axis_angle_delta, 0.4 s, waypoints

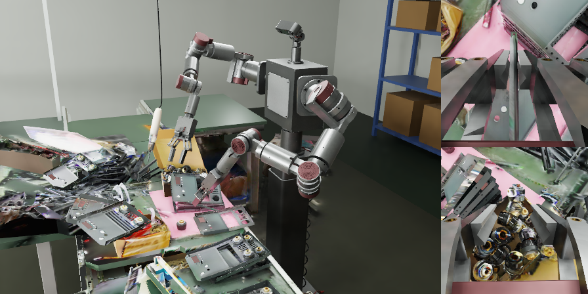R 498 -51 148, 41 34 -84, 62 -78 -1, 46. L 487 238 81, 30 -51 -81, -83 -56 5, 10. Camera 938 1738 880, -32 -88 -34, -94 34 0

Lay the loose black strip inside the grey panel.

right position: 1.3 0.3 -0.9; rotation: 0.68 0.53 0.51 0.9; gripper: 4.5
left position: -1.5 0.7 -0.7; rotation: -0.66 0.75 -0.12 0.8; gripper: 0.0
